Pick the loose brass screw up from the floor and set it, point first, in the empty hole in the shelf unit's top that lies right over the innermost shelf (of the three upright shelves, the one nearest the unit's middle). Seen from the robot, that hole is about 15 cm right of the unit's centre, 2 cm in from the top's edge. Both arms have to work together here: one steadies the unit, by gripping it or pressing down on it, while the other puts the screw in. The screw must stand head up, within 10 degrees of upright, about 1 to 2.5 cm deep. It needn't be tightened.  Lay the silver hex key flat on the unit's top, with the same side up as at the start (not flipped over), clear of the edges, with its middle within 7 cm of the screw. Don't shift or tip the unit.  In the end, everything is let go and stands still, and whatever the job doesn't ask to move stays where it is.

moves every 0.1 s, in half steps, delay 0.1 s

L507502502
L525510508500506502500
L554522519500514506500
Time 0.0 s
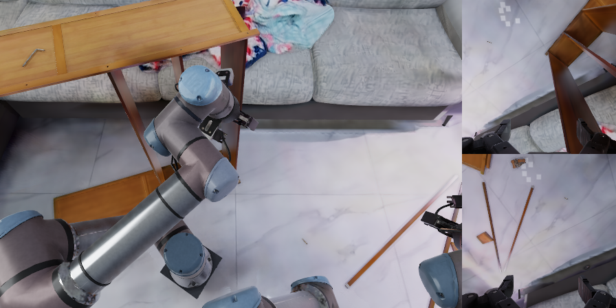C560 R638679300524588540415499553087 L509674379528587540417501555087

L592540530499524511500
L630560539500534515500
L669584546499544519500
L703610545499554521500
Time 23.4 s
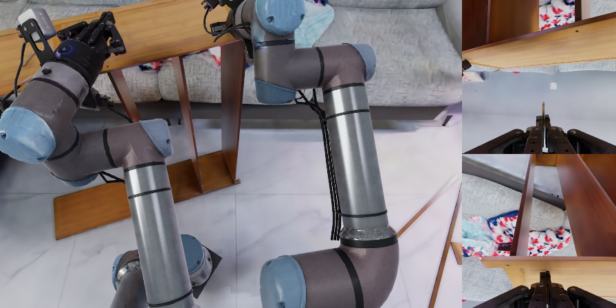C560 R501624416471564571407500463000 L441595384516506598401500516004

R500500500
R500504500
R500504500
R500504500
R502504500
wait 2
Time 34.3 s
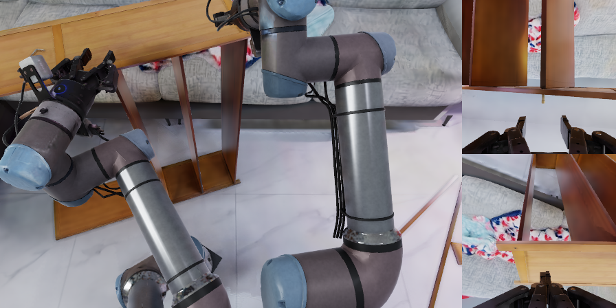C560 R503614410471565570407499463000 L430616381516506598401500517050

R515454463 L502470500500500500506
R509474479 L500486500500500500506
R505484488 L500494500
R503490495
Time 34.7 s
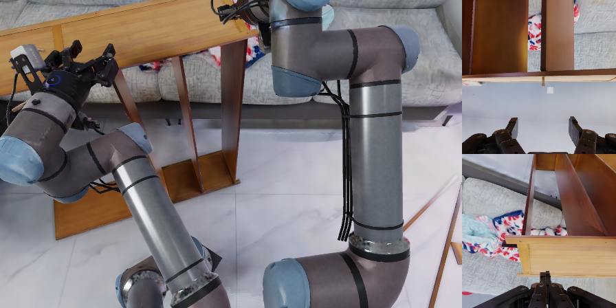C560 R506605403471565571407499463000 L430609381516506598401500516070

R502496500
hold
R499504502
R499504502
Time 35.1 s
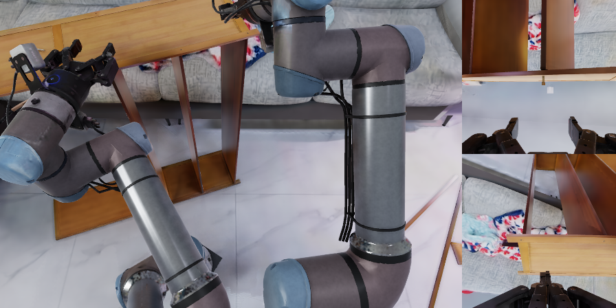C560 R506604402471564571407500463000 L430609381517506598401500517070

R499504502
R499504502
R499504502
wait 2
L498500500
L495496503499498502500
L488494509495498505500
L478490518492496508500
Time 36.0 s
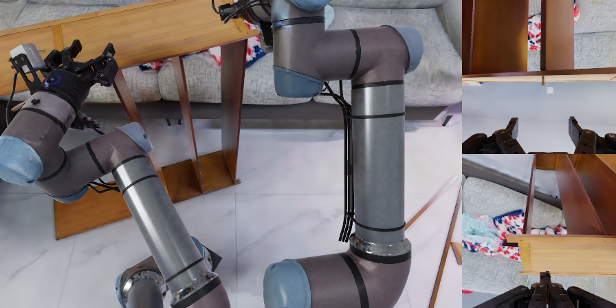C560 R506604403471564571407500463000 L429609381516506598401500516070

L469486524488496511500
L458484531485496514500
L449482536480496518500
L442482540476496520500
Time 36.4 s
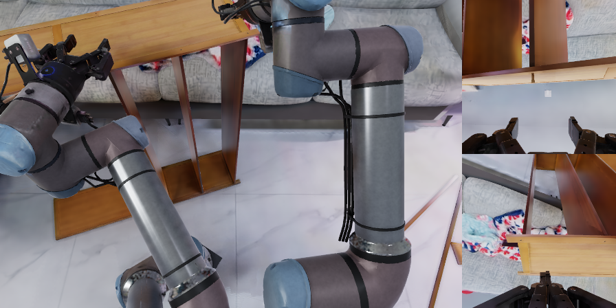C560 R506604403471564571407500463000 L426608384514511598401496515070

L436482541473496525500
L432484540470496528500
L429486537466498529500
L426490533463500532500
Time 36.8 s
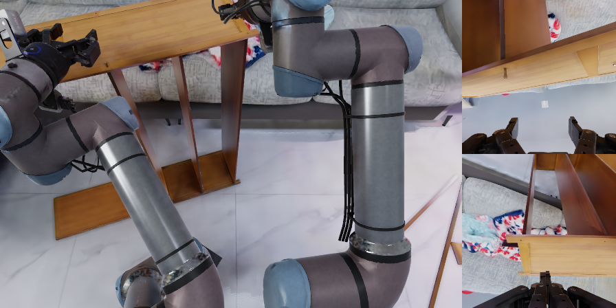C560 R506604403471565571407500463000 L419606389511523597402488514070

L424494528459504533500
L425498521457506534500
L429504512455510534500
L432508501453514535500
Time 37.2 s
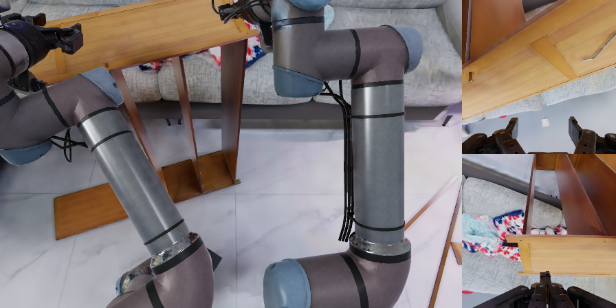C560 R506604403471565571407500463000 L409605393507540591404477518070

L436512492451520533500
L441516480450524531500
L448520468450528529500
L456524458449532527500
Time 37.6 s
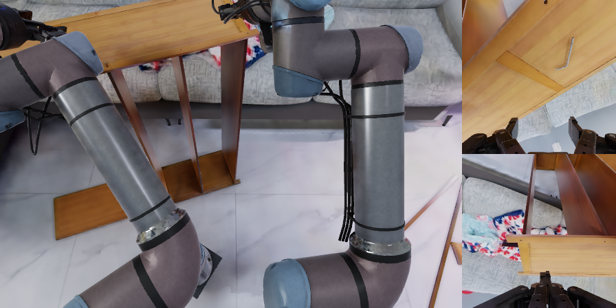C560 R506604403471565571407500463000 L401607393507558581410469530070

L465526445449536525500
L473528435450540523500
L481528426451542519500
L489528418453544516500
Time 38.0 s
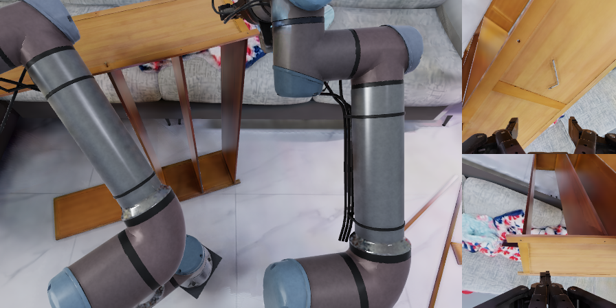C560 R506604403471565571407500463000 L396610387510575566419468549070

L496528412453546512500
L505528406457548509500
L510526402460548506500
L516524401461548502500
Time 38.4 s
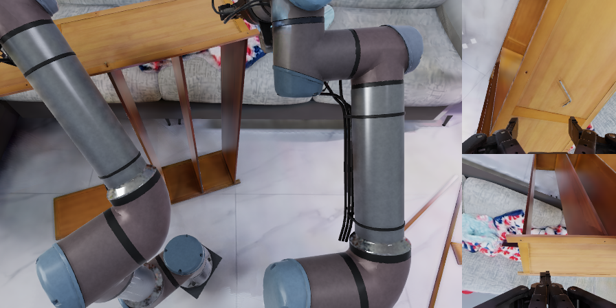C560 R506604403471565571407500463000 L395613377516587547432475569070

L520520402465546499500
L523518403468544496500
L524514409472542495500
L525512413476540494500
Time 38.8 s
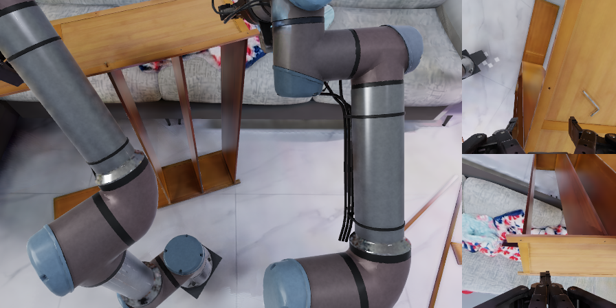C560 R506604403471564571407500463000 L397616365523593530447486583070

L525510421480536493500
L523508430482532492500
L520506441486526493500
L517504452488522495500
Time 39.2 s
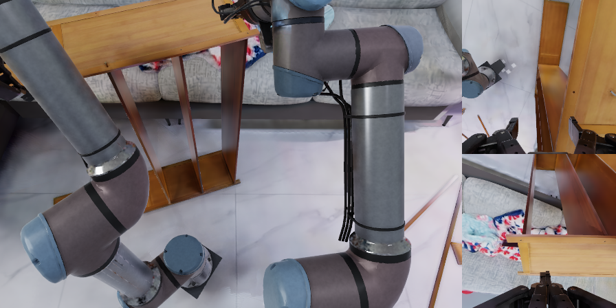C560 R506604403471564571407500463000 L400617356529594517460495592070

L512502466493516496500
L509502477495510497500
L505502486498506499500
L504500493
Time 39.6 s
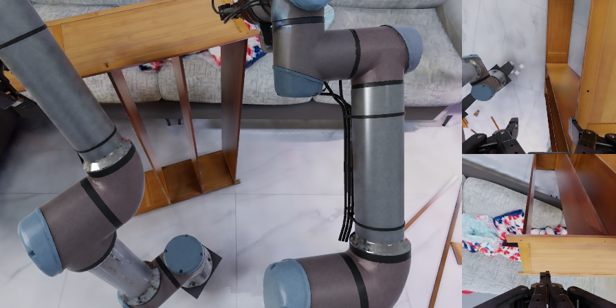C560 R506604403471564571407500463000 L402617351532594512467499594070

L503500495
hold
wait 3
L499486502502484501500
L497474505505470505500
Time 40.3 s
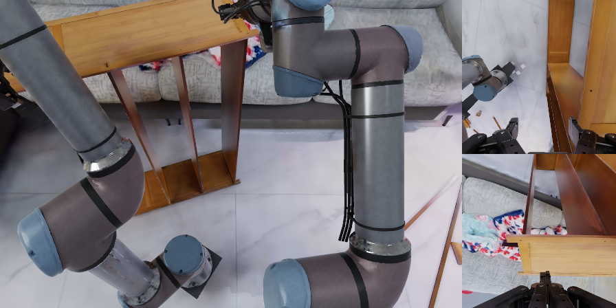C560 R506604403471564571407500463000 L402618350532594511468500595070

L492466510507456504500
L487460516508446506500
L484466525507446504500
L479472532505448503500
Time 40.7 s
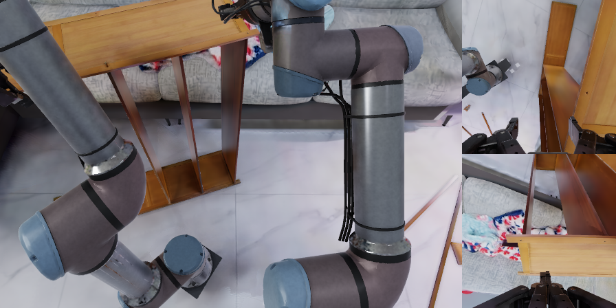C560 R506604403471565571407500463000 L402614351529594518453498588070

L478478535505454503500
L477486539502458501500
L475492541502462500500
L474496544502464500500
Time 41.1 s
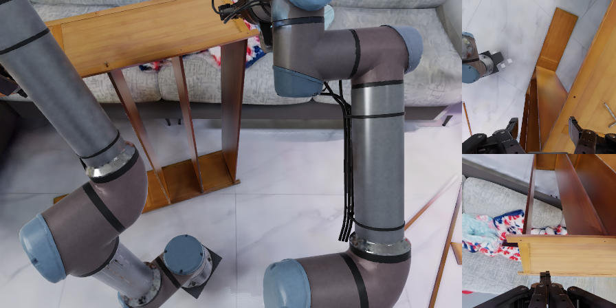C560 R506604403471565571407500463000 L399612354524594524438496578070

L476498543501468498500
L474502544500470498500
L474504544500470498500
L472508544500470498500
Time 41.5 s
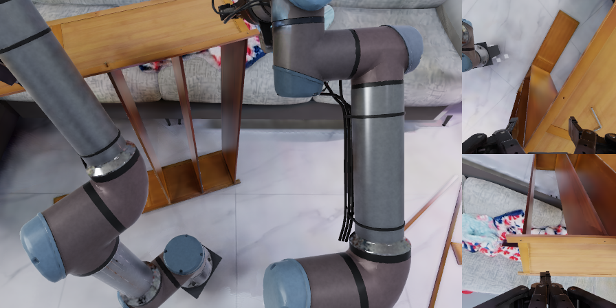C560 R506604403471565571407500463000 L396611360520594528426496567070

L471510547500470498500
L477508539500476498500
L478508536500476498500
L478508536500476498500
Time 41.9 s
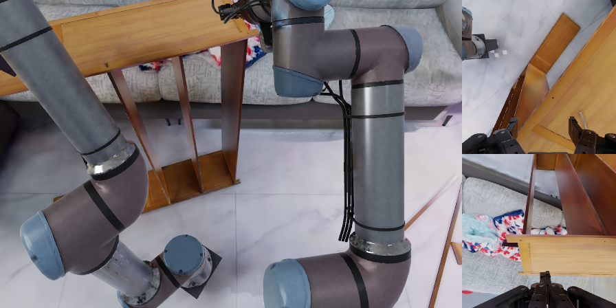C560 R506604403471564571407500463000 L393612365517594530419497558070

L477510539500476498500
L475510541500474498500
L478510536500478498500
L478510536500478498500
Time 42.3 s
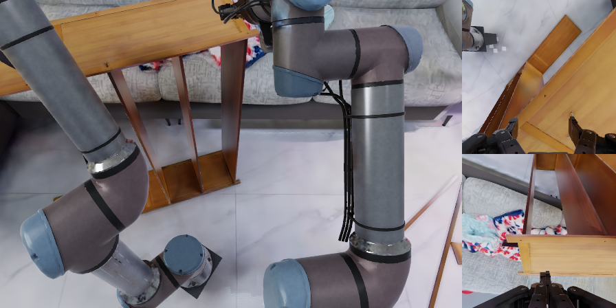C560 R506604403471564571407500463000 L391613368515594531414497551070

L478510536500478498500
L478512536500478498500
L478512535498480499500
L480512534498480499500
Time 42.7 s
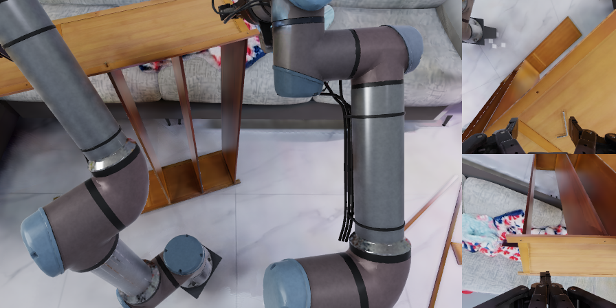C560 R506604403471564571407500463000 L388614373513594532409498541070

L481510532500482498500
L484510527500484498500
L486508524500486498500
L487508522500488498500
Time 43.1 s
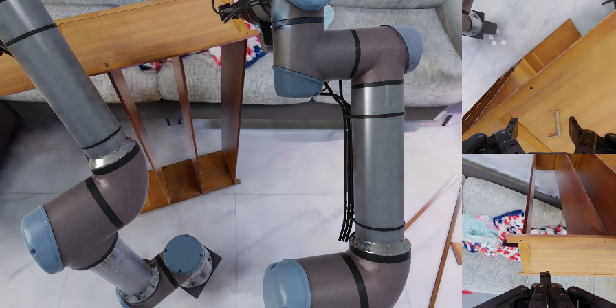C560 R506604403471564571407500463000 L386615376511594532406499534070

L489508521500488500500
L488508519500490500500
L488508519500490500500
L492504517500492500500
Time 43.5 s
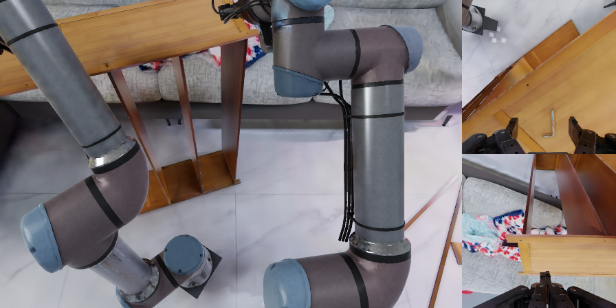C560 R506604403471564571407500463000 L385616378510594533404499530070

L493504514500492500500
L493504514500492500500
L493504514500494500500
L493504512500494500500
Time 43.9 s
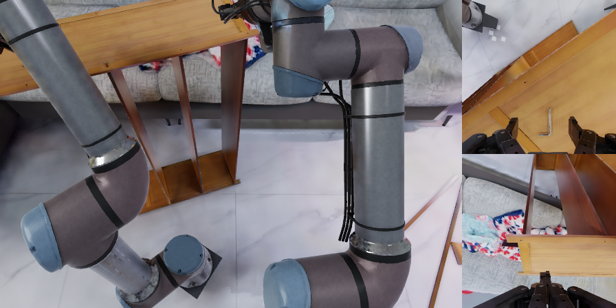C560 R506604403471564571407500463000 L384617379508594533404499526070

L495502512
L495504512500496498500
L495504512500496498500
L493504512500494498500
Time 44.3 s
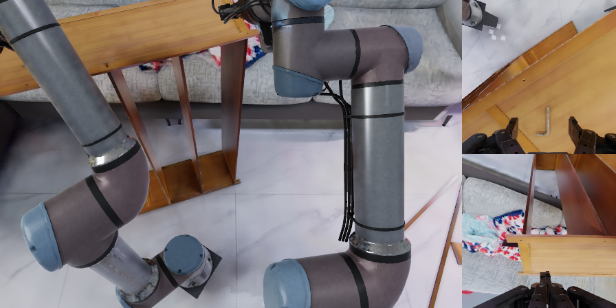C560 R506604403471565571407500463000 L383617380508594533403500524070

L495504512
L495504512
L495504512500496500500
L493504512500496500500
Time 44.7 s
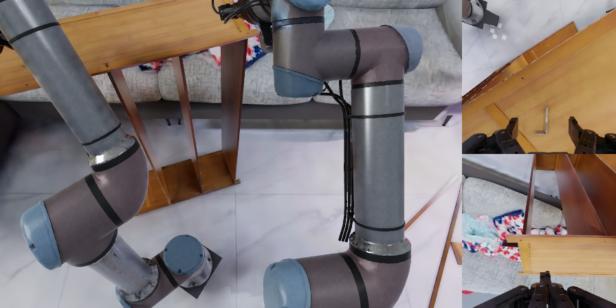C560 R506604403471565571407500463000 L383617381508594533403500522070

L493504512500494500500
L494504510
L496504507
L498504507
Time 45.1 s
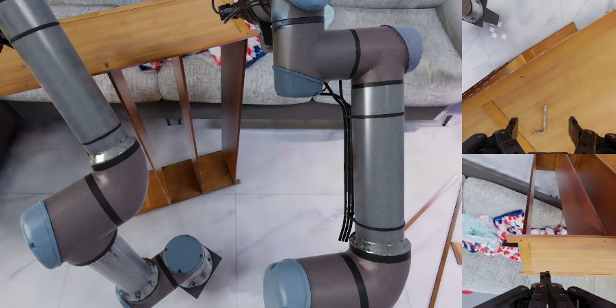C560 R506604403471565571407500463000 L382617382507594533402500520070

L497502505
L499502504
hold
hold
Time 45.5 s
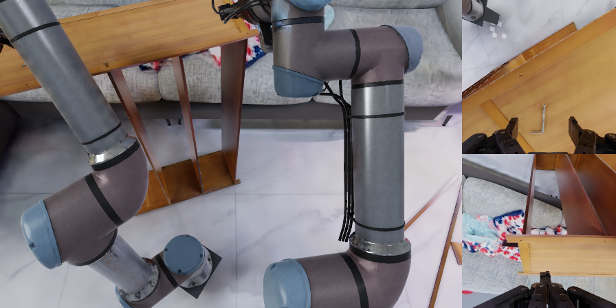C560 R506604403471565571407500463000 L382618382507594533402500519070

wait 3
L500512516
L506536546
L507548560
L509540551
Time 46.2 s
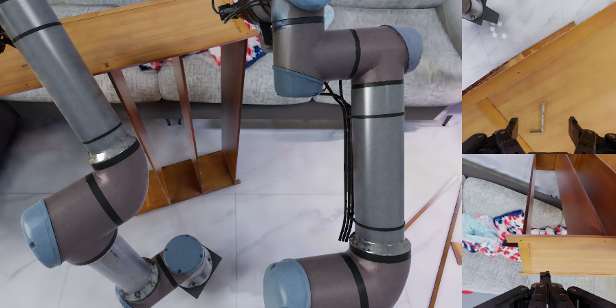C560 R506604403471565571407500463000 L382620385507594533402500520070

L507528535
L505516519
L504506507
hold
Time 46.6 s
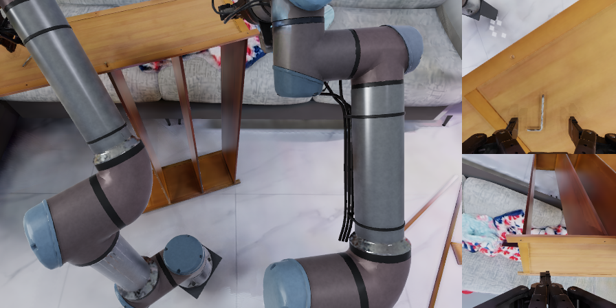C560 R506604403471565571407500463000 L383624390507594533402500520070

hold
L499496496
L499496496
L499496496
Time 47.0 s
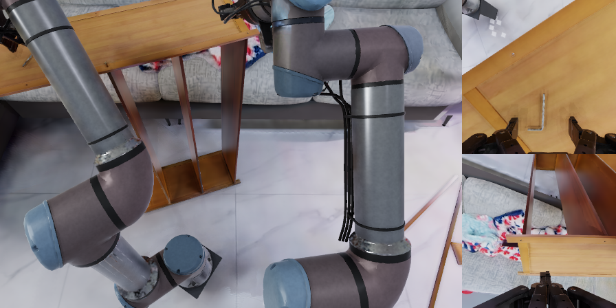C560 R506604403471565571407500463000 L383624391507594533402500520070

L499498496
hold
hold
hold
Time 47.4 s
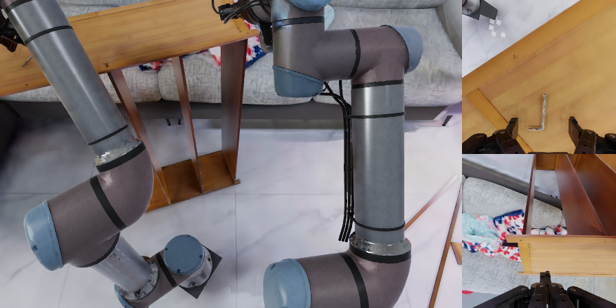C560 R506604403471565571407500463000 L383624390507594533402500520070

hold
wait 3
L500500502500502500460
L500500502502502500460
L500500502502502500460
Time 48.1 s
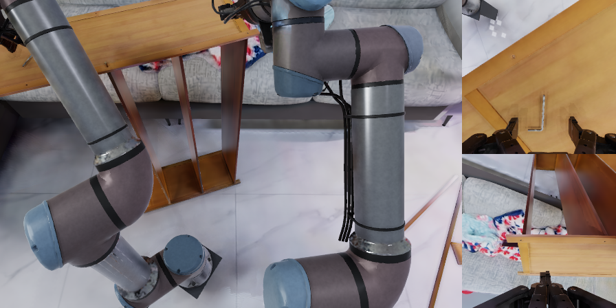C560 R506604403471565571407500463000 L383624390507594533402500520070

L500500500
L500502498500500500460
L501500498500500500474
L501500496500500502488
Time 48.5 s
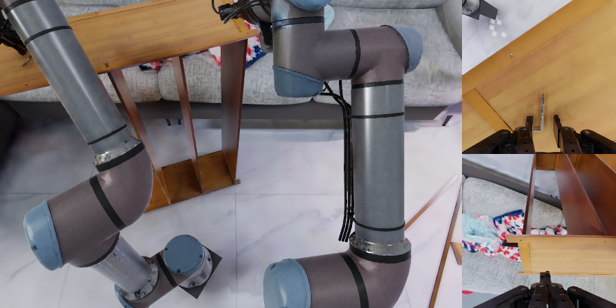C560 R506604403471565571407500463000 L383624391508594533402501520030

L501502498500500502488
L501504498
L501504498
L502504500
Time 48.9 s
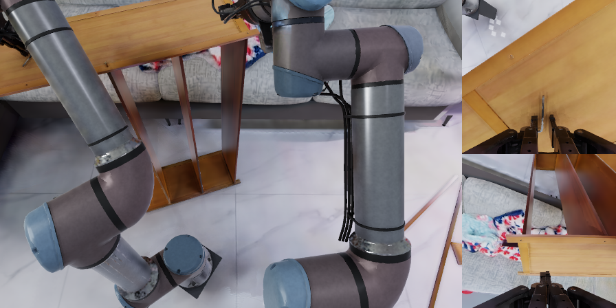C560 R506604403471565571407500463000 L383625390507594533402500520017

L502504500
L502504500
L500500500
hold
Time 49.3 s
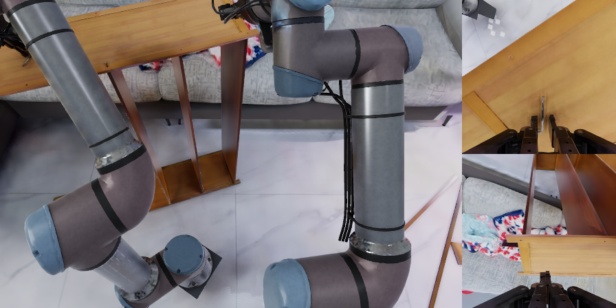C560 R506604403471565571407500463000 L383625390507594534402499520017

L500498500
L500496500
L499496502
hold
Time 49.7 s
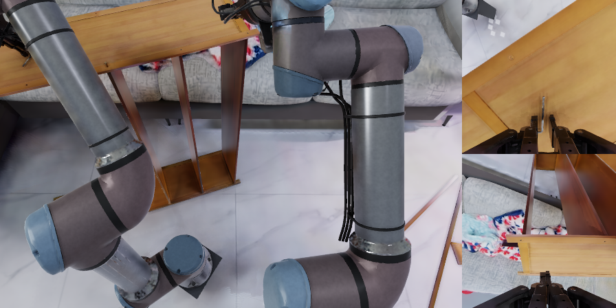C560 R506604403471565571407500463000 L383625390507594534402500520017

hold
hold
hold
hold
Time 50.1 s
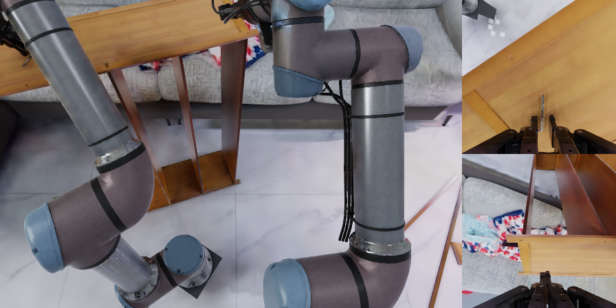C560 R506604403471565571407500463000 L383624390507594534402500520017

hold
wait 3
L502502500
L502504500
L502504500
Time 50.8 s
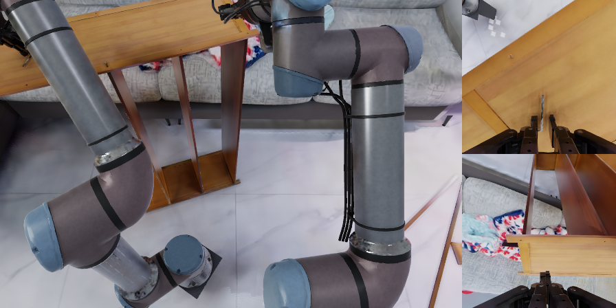C560 R506604403471565571407500463000 L383625390507594533402500520017

L501502498
hold
hold
hold
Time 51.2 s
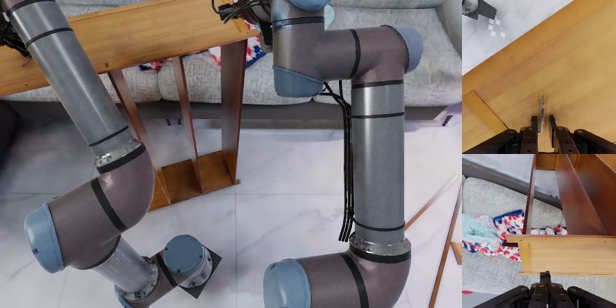C560 R506604403471565571407500463000 L383625391507594534402500520017

hold
hold
L502500500500500498482
L502500500500500498482
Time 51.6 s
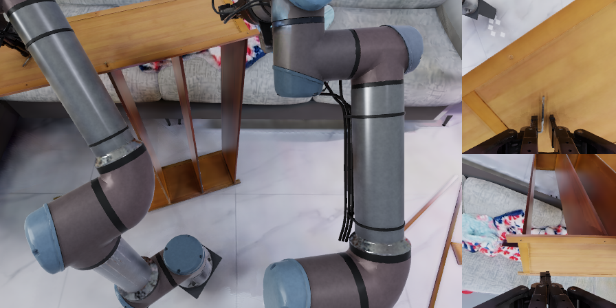C560 R506604403471565571407500463000 L383625390507594534402500520017

L502500500500500498482
hold
L498500500500500500494
hold
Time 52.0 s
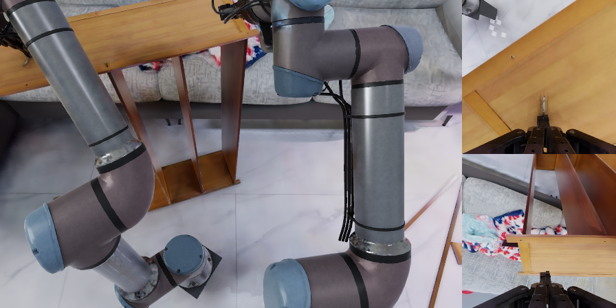C560 R506604403471565571407500463000 L383625390507594533402500521002

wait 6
L500494500
L502488500
L502476500
L502466500
L502470500
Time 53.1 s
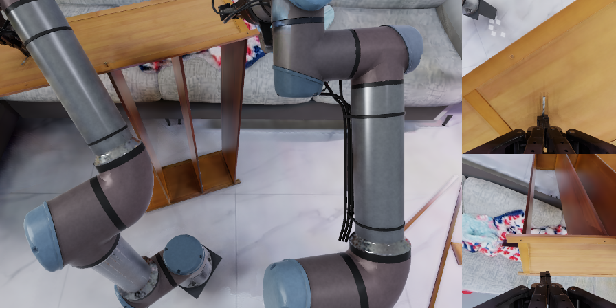C560 R506604403471565571407500463000 L383624390507594534402500520002

L502478500
L502488500
L502494500
hold
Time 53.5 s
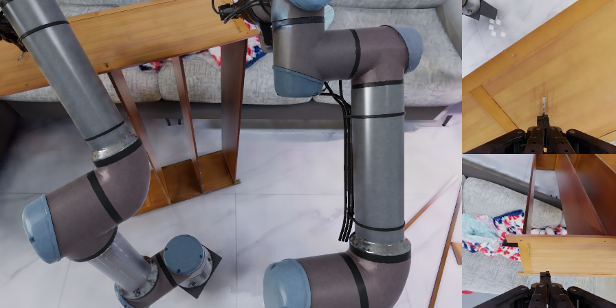C560 R506604403471565571407500463000 L383621390507594534402500520002

hold
hold
hold
hold
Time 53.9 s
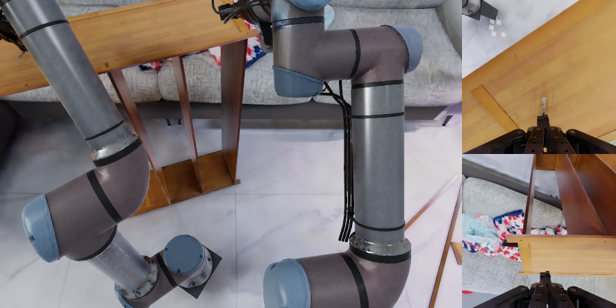C560 R506604403471564571407500463000 L383620390507594533402500520002

L525500510500502500498
L591500524500510500498
L672504537500520500498
L740510534500528502498
L707510526500524502498
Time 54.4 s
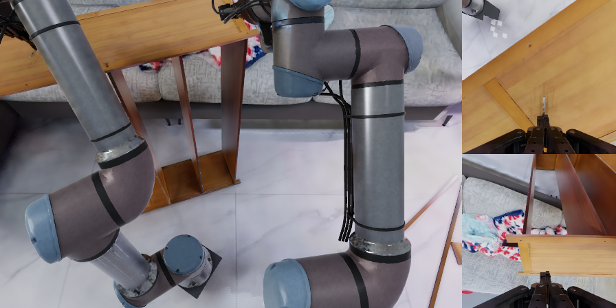C560 R506604403471564571407500463000 L392621393509594533403501524002

L709520511502526501498
L669520498502522500498
L623516496502516500498
L577510495502510500498
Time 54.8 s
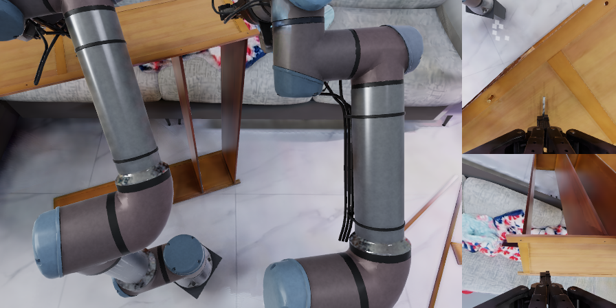C560 R506604403471564571407500463000 L418622395512594532406500534002

L542506495
L520502497
L510500498
L504500499
